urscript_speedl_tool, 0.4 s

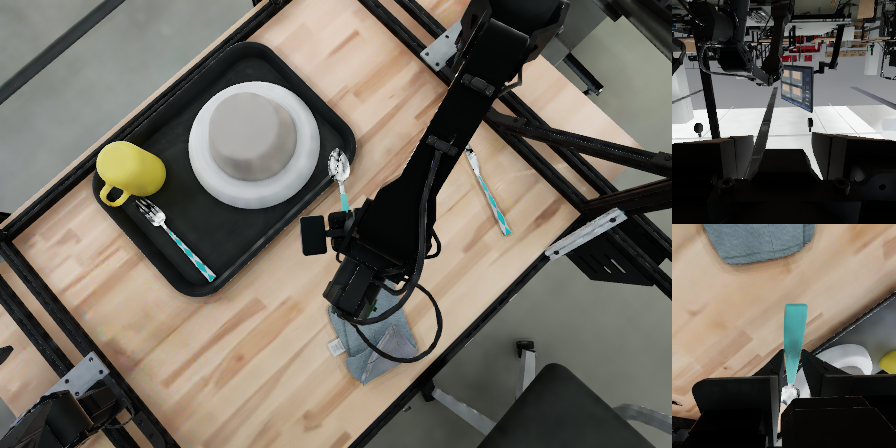R 16 608 69, -21 97 15, -97 -19 -12, 17. L -266 314 -94, 73 1 68, -68 -3 73, 50. Camera 701, -1 99 12, 100 1 0

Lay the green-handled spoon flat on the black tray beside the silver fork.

speedl(in_tool([0.065, 0.113, -0.048, -0.33, 0.08, -0.40]), a=5) # right
rq_move(255) # right
speedl(in_tool([0.000, 0.000, 0.000, 0.00, 0.00, 0.00]), a=5) # left
rq_move(94) # left
